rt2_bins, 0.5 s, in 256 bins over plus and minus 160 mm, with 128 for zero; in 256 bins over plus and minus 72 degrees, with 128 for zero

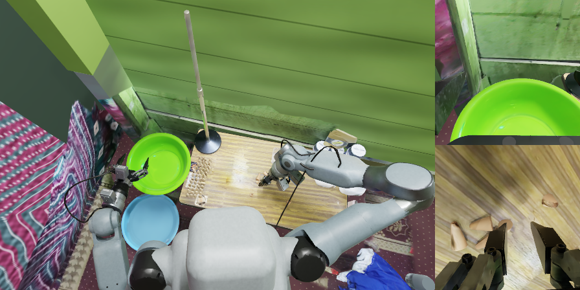R 301 -198 51, -9 31 -95, -60 74 30, 26. L 418 343 234, 93 -24 -28, -24 -97 2, 101. Camera 40 12 1210, 38 -1 -93, -7 -100 -2

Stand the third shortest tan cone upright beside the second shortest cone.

0 141 118 125 117 110 212 189 128 128 128 128 128 128 0
